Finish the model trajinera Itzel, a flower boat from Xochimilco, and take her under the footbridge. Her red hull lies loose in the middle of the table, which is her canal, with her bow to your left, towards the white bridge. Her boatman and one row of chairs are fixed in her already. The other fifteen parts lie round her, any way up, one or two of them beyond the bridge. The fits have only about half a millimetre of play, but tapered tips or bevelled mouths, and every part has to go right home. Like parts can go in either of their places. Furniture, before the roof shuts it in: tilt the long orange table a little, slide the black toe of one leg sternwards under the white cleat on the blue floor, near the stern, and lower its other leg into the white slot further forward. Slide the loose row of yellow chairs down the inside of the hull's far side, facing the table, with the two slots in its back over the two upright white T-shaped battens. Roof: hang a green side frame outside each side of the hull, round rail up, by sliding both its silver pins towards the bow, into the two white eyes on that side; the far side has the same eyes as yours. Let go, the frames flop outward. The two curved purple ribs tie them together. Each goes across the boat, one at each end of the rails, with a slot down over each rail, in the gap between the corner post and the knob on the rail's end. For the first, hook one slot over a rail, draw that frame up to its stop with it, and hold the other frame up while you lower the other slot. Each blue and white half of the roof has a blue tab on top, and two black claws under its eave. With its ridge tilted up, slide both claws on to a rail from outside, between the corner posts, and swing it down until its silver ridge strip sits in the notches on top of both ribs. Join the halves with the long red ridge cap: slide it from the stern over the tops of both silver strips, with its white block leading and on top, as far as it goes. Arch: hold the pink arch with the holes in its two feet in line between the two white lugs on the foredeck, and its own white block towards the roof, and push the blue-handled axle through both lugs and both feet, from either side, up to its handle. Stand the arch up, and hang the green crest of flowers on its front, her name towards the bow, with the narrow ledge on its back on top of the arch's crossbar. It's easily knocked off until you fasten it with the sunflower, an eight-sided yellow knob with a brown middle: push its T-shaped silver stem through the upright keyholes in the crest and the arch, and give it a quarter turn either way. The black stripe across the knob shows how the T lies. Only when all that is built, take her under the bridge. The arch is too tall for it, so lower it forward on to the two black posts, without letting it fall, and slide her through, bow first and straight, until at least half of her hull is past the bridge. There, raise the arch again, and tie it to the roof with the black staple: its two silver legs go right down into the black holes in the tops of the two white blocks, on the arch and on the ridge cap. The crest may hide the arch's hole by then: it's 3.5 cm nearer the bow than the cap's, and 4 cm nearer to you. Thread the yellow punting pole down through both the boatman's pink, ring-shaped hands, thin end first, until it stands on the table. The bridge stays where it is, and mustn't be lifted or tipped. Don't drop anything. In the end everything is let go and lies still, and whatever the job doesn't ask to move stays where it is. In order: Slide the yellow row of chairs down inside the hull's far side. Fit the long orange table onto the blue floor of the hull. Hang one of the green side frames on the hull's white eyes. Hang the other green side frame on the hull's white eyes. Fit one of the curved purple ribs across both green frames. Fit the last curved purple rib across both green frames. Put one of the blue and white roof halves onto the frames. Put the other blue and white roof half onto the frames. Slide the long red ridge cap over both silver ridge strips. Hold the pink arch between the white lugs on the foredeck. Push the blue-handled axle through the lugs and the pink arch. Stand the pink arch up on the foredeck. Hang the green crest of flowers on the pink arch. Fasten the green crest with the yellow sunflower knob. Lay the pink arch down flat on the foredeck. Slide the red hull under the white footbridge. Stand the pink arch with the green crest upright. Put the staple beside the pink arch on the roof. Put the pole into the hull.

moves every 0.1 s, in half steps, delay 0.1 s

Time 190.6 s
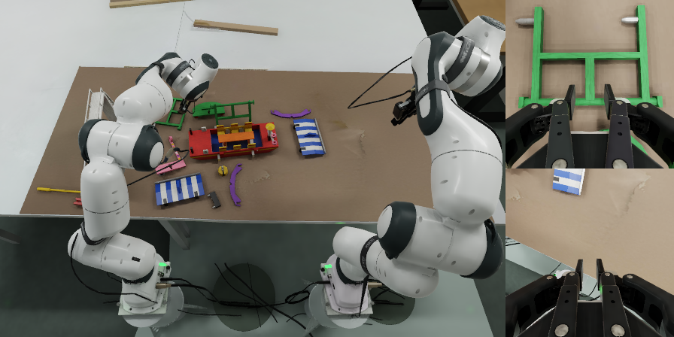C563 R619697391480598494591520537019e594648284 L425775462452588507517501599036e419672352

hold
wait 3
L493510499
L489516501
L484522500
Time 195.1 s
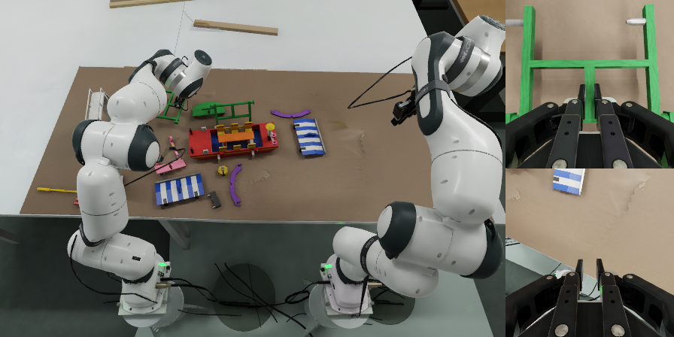C563 R619697391480598494591520537019e594648284 L420768464453588509520500598012e416669350

L511340494470522476490
L515344495470524473490
L520350496469526472490
L535356488467530468490
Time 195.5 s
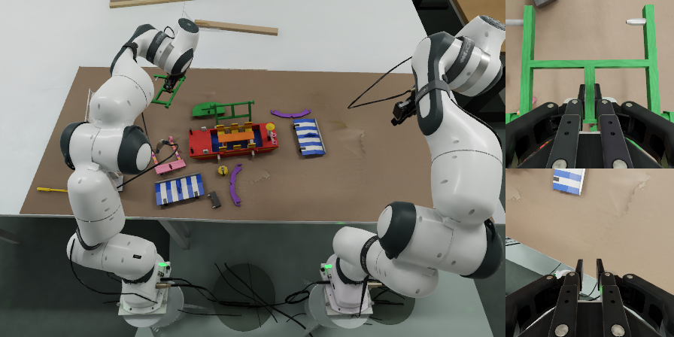C563 R619697391480598494591520537019e594648284 L419742463462592504529508595012e413665345

L548360481465532467490
L574374467464534465490
L592388459464536463490
L601422458465534464490
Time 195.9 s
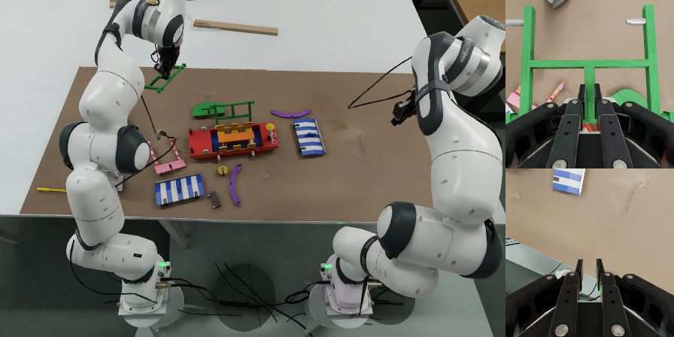C563 R619697391480598494591520537019e594648284 L423718457473596494542517589012e413666346

L598448461468532467490
L594468463471530469490
L576484474479524473490
L576490471480522474490
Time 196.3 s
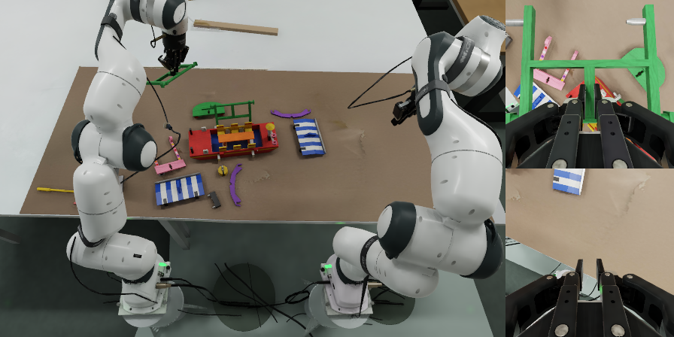C563 R619697391480598494591520537019e594648284 L435707449483597484555523581012e416671351

L580490461480522474490
L586488451480524474490
L574490459482520478490
L574492456482520478490e518530522
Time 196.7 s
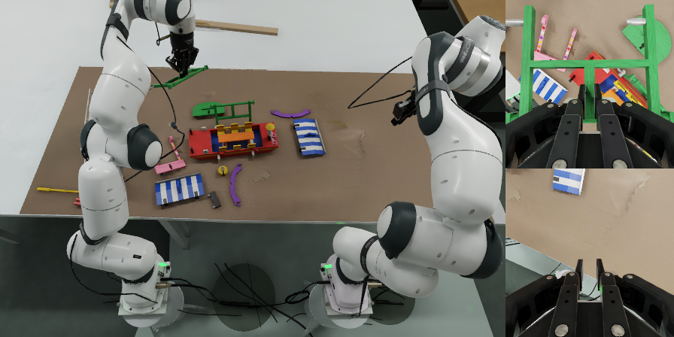C563 R619697391480598494591520537019e594648284 L445705443489597478562524575012e418674353

L578496451482522478490
L586500445482522476490
L571500453483520480490
L569502446480520480490e507502501
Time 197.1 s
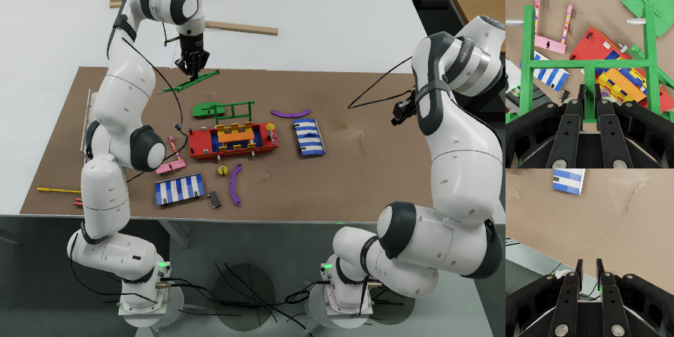C563 R619697391480598494591521537019e594648284 L455704436494596473568524569012e420674353

L570502439480520480490
L579502431479522479490
L566502441482518481490
L567500436483518483490
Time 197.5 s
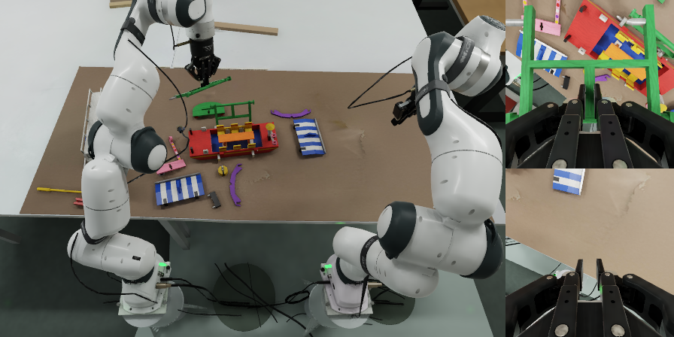C563 R619697391480598494591521537019e594648284 L465704430499594467574523563012e422674352

L568500432482518481490
L576500426480520480490
L564502439483516483490
L567506442483516483490
